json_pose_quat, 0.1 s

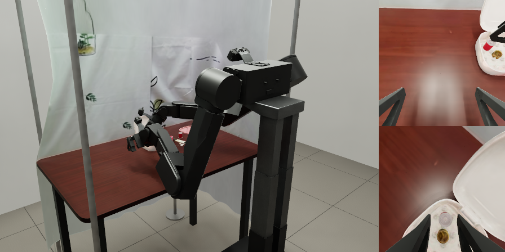R 594 115 66, 40 42 -82, 72 -70 -1, 35. L 465 245 85, 76 0 -64, 0 -100 0, 97. Camera -768 982 699, 72 -61 -34, -65 -76 0
{"right": {"position": [0.594, 0.115, 0.066], "rotation": [0.121, -0.878, -0.371, -0.277], "gripper": 0.035}, "left": {"position": [0.465, 0.245, 0.085], "rotation": [0.001, 0.907, -0.002, 0.422], "gripper": 0.097}}

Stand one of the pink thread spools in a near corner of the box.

{"right": {"position": [0.594, 0.114, 0.065], "rotation": [0.119, -0.879, -0.369, -0.278], "gripper": 0.036}, "left": {"position": [0.465, 0.245, 0.084], "rotation": [0.001, 0.907, -0.002, 0.421], "gripper": 0.100}}
